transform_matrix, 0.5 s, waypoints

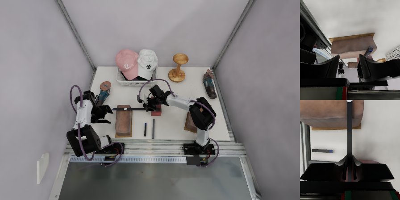R 268 54 78, -3 71 -71, 100 4 0, 14. L 180 305 121, 2 -18 -98, 100 -3 2, 66. Camera -178 15 964, 51 2 -86, 1 -100 -1
right matrix: -0.026 0.999 -0.028 0.268 0.706 0.038 0.708 0.054 0.708 -0.001 -0.706 0.078; gripper: 0.014
left matrix: 0.029 0.999 0.017 0.180 0.983 -0.025 -0.179 0.305 -0.179 0.022 -0.984 0.121; gripper: 0.066

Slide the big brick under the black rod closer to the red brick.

right matrix: -0.024 0.999 -0.027 0.267 0.706 0.036 0.708 0.055 0.708 -0.002 -0.706 0.078; gripper: 0.000
left matrix: -0.057 0.998 0.003 0.181 0.969 0.056 -0.239 0.308 -0.239 -0.010 -0.971 0.126
